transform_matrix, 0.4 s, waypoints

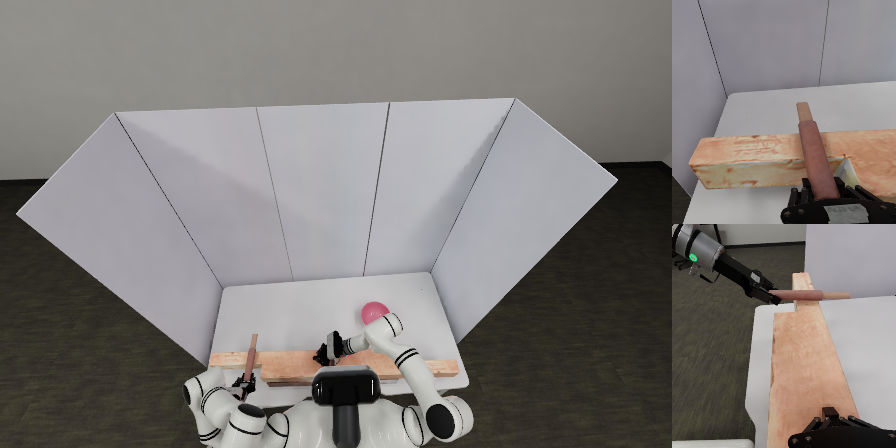R 281 94 157, 1 72 -70, 100 -2 0, 0. L 221 370 161, 79 -2 -61, -3 -100 -1, 30. Camera -77 34 1421, 66 -4 -75, -5 -100 1
right matrix: 0.019 1.000 0.014 0.281 0.696 -0.023 0.718 0.094 0.718 -0.004 -0.696 0.157; gripper: 0.000
left matrix: 0.614 -0.027 0.789 0.221 -0.022 -1.000 -0.018 0.370 0.789 -0.006 -0.614 0.161; gripper: 0.030

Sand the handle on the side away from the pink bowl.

right matrix: 0.019 1.000 0.015 0.281 0.705 -0.024 0.709 0.091 0.709 -0.003 -0.705 0.154
left matrix: 0.614 -0.026 0.789 0.219 -0.018 -1.000 -0.019 0.347 0.789 -0.002 -0.614 0.160; gripper: 0.000
